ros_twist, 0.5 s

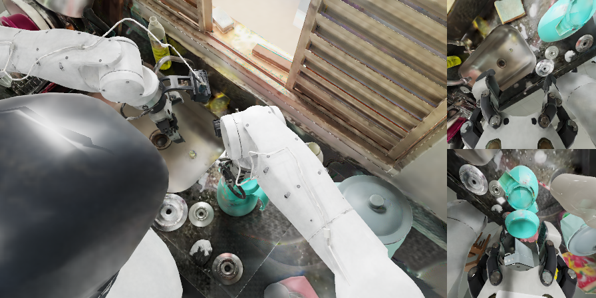R 361 -55 397, 1 0 -100, 83 -56 0, 67. L 361 163 414, 24 -19 -95, -62 -79 0, 90. Camera 125 -183 1179, 31 26 -92, 64 -77 0

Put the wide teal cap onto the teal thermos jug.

right_twist: {linear: {x: 0.021, y: 0.039, z: -0.056}, angular: {x: 0.00, y: 0.00, z: 0.00}}
right_gripper: {position: 0.027}
left_twist: {linear: {x: 0.000, y: 0.000, z: 0.000}, angular: {x: 0.00, y: 0.00, z: 0.00}}
left_gripper: {position: 0.090}
